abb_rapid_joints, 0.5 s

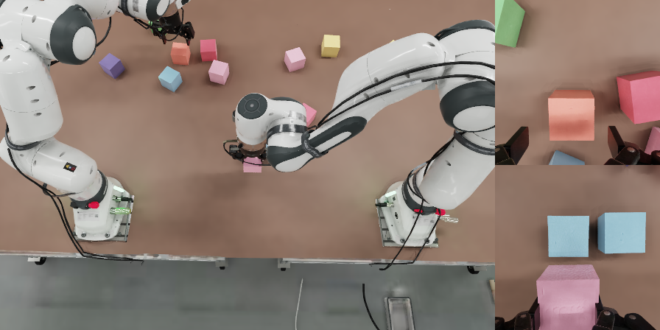R joints 45 13 33 -129 -13 140 88, 100 2 118, 1 0 -100, 0 -100 0, 54. L joints -23 27 1 -109 -1 137 -16, 591 302 94, 0 -1 -100, -8 -100 1, 86. Camera -311 4 1156, 35 1 -94, 2 -100 -1
T_ROB_R: MoveAbsJ [45.0,13.1,33.4,-128.7,-13.3,139.7,88.4], vmax, fine, tool0;
T_ROB_R: g_MoveTo 53.7;
T_ROB_L: MoveAbsJ [-22.7,26.6,1.1,-108.8,-0.8,136.8,-16.2], vmax, fine, tool0;
T_ROB_L: g_MoveTo 85.8;

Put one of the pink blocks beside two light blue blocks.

T_ROB_R: MoveAbsJ [47.9,21.1,29.4,-128.5,-21.0,146.2,93.8], vmax, fine, tool0;
T_ROB_R: g_MoveTo 40.3;
T_ROB_L: MoveAbsJ [-22.7,30.5,1.1,-108.9,-0.9,140.9,-16.1], vmax, fine, tool0;
T_ROB_L: g_MoveTo 85.7;
